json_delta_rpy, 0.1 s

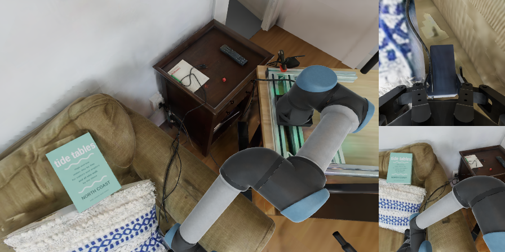R 463 548 33, 28 -58 -76, -90 -43 0, 41. Camera 412 562 1165, 3 -46 -89, -100 -7 0

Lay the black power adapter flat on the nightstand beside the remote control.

{"arm": {"position": {"x": -3.8, "y": 8.1, "z": 12.6}, "grip": 0.01}}
